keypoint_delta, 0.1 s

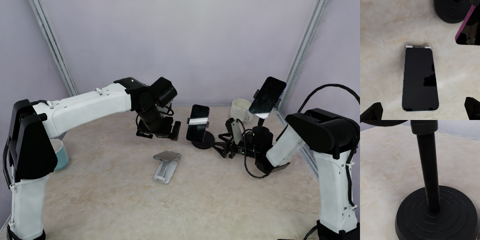R 159 598 578, -80 20 56, 59 13 80, 66. L -62 489 492, 20 94 29, 96 -13 -26, 92. Camera 661, 0 64 77, 100 0 0

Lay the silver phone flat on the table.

R500493532497472496484450496 L517504492467524446471504465
